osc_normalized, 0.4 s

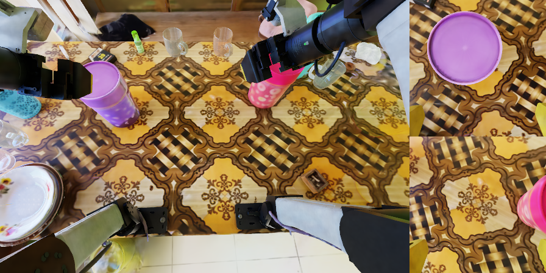R 317 -151 280, 41 32 -86, 47 -88 -10, 94. L 270 269 293, 50 -11 -86, -18 -98 2, 94. Camera 30 3 574, 37 -4 -93, -4 -100 2

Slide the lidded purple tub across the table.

[0.083, 0.224, -0.059, 0.079, -0.034, 0.253, -1.00, -0.009, 0.067, -0.054, -0.037, -0.026, -0.100, -1.00]
